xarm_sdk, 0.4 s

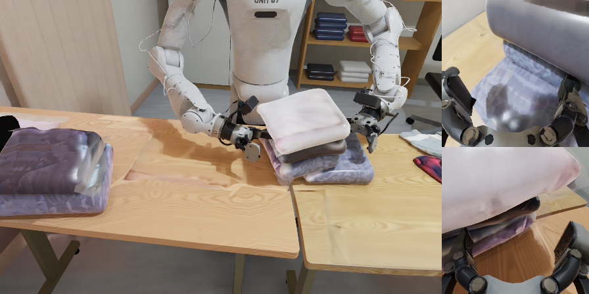R 374 30 101, 35 93 -14, 94 -34 7, 120. L 334 275 105, 69 -63 -35, -70 -71 -10, 120. Camera 1142 -62 622, -82 -5 -57, -8 100 1
right.set_servo_cartesian([373.8, 30.5, 100.5, 154.2, -80.9, 95.6])
right.set_gripper_position(850)
left.set_servo_cartesian([334.1, 274.6, 105.2, -164.1, -68.7, -59.5])
left.set_gripper_position(848)

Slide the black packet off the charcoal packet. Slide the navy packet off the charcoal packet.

right.set_servo_cartesian([372.5, 17.9, 86.2, 151.7, -81.5, 98.1])
left.set_servo_cartesian([334.5, 257.0, 109.9, -163.4, -69.0, -60.6])
left.set_gripper_position(850)
